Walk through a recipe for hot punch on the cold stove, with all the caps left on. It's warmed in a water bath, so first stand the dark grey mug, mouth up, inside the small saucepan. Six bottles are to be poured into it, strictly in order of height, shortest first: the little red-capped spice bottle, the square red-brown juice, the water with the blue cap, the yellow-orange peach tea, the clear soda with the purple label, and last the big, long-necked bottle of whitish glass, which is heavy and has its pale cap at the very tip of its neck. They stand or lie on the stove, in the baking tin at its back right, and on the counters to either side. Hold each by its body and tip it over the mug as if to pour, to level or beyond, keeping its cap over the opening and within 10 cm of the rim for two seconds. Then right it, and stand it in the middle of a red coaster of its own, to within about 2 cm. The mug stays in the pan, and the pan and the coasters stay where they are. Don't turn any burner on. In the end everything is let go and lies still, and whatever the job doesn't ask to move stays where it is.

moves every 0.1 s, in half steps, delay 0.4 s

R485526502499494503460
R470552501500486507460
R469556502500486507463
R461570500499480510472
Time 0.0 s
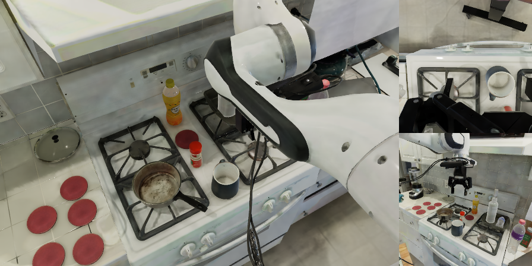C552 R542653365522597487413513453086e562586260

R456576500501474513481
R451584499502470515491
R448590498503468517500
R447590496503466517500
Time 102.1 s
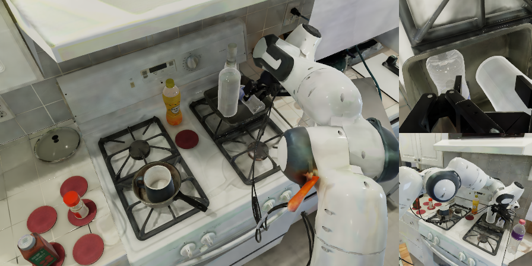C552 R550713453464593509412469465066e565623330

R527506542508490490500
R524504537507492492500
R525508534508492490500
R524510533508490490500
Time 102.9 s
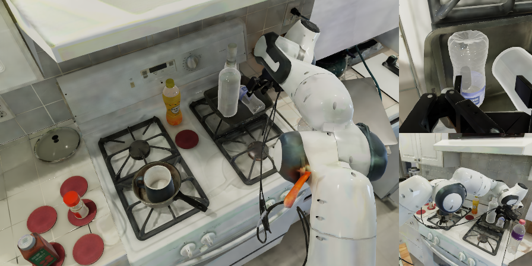C552 R554716462467594510414475455066e566634336

R517498518504498495500
R516498516504498495500
R514498515
R508500509
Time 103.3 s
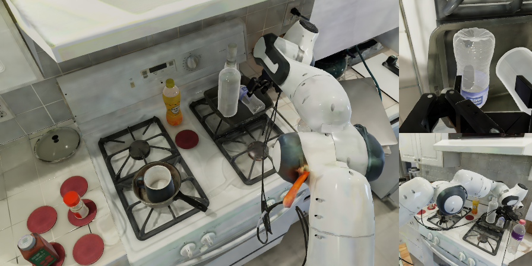C552 R554717463468594511415477453066e566636337

R503500505
hold
hold
hold
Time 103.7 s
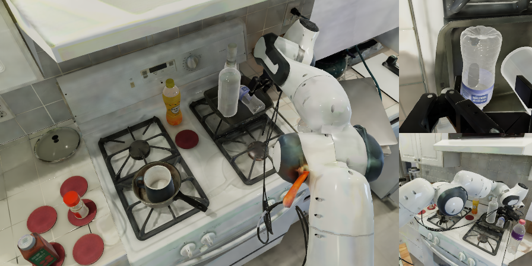C552 R557716465471595512415480452066e567638337

hold
hold
hold
hold
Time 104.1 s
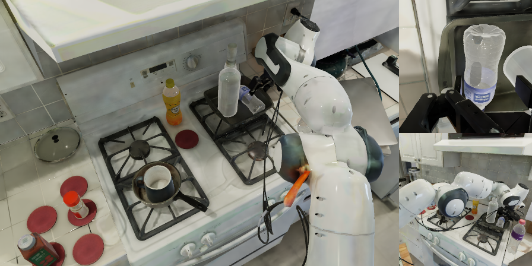C552 R557716466470595513415480451066e567639338

R497506499
R496512500
R494516501
R492520502
R493522504
R492522507
R493520508
R493520511
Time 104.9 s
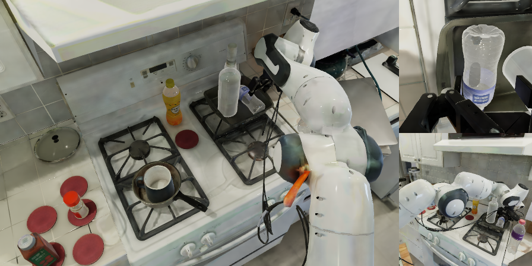C552 R556717465470595512415479451066e567639338

R494520513
R493520516
R491522517
R491522517505502497500
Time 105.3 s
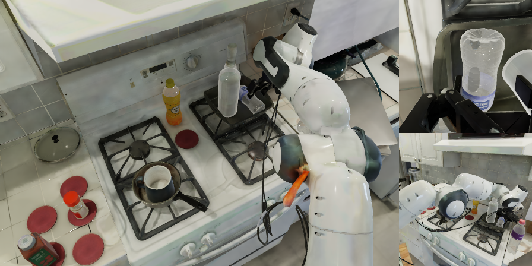C552 R555721465469595511415478451066e567640338

R491524517505502497500
R491522517505502497500
R491520517505502497500
R492520518505502497500
